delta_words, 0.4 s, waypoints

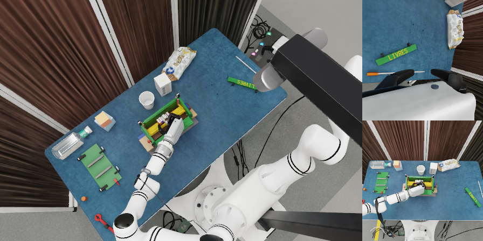R 364 923 614, -50 85 16, -67 -49 56, 29, tips -9 74 129, -9 126 135, -15 88 81, -33 87 76, -52 92 73. L -67 1052 368, -51 53 68, 79 -3 62, 63, tips -7 58 139, -7 140 147, 6 89 89, 23 90 84, 42 97 82. Camera 1201, 0 94 33, 100 0 0

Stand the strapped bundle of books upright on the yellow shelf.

R right 0 tipaway 0 open 6t500500500i500500500 L left 9 down 12 near 16 tipaway 0 close 47m500500500l500500500
